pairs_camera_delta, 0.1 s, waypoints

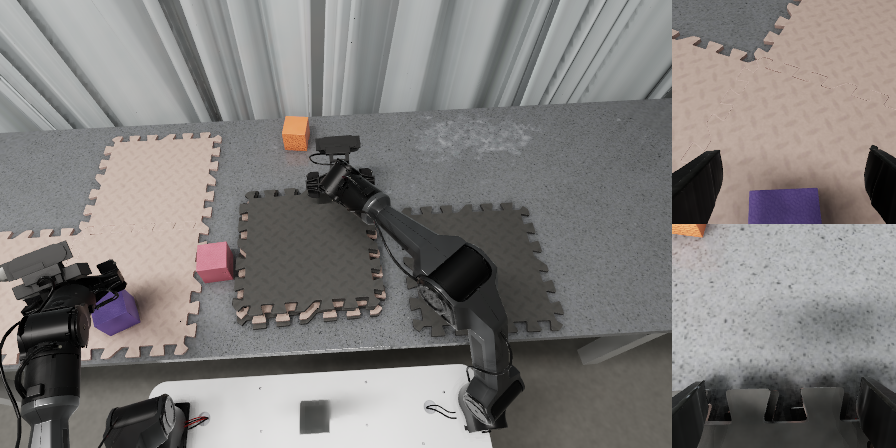R 8 -94 931, -2 -8 100, 100 -7 1, 87. L -438 93 708, -33 -26 91, 90 -38 21, 87. Camera 795, -2 -52 -85

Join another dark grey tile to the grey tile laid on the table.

R: position x=-1 y=+2 z=+13 rotation rx=+0.3 ry=-0.2 rz=+0.3 grip=+1 | L: position x=+0 y=+0 z=-1 rotation rx=-0.2 ry=+0.6 rz=+0.2 grip=+1
